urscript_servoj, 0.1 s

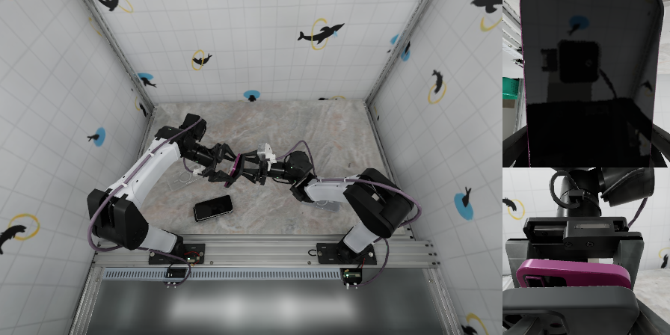R joints 43 95 38 66 -40 9, 245 63 236, 14 98 11, 99 -14 -3, 52. L joints -20 86 74 -64 52 -108, 236 85 211, -11 -79 -61, 99 -12 -2, 74. Camera -120 2 852, 49 3 -87, 0 -100 -4
servoj([0.7559, 1.6612, 0.6580, 1.1551, -0.6898, 0.1527]) # right
rq_move(113) # right
servoj([-0.3404, 1.5005, 1.2849, -1.1162, 0.9005, -1.8928]) # left
rq_move(52) # left

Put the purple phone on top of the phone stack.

servoj([0.7586, 1.6652, 0.6581, 1.1816, -0.6810, 0.1593]) # right
rq_move(223) # right
servoj([-0.3343, 1.5084, 1.2832, -1.1450, 0.8817, -1.8878]) # left
rq_move(15) # left
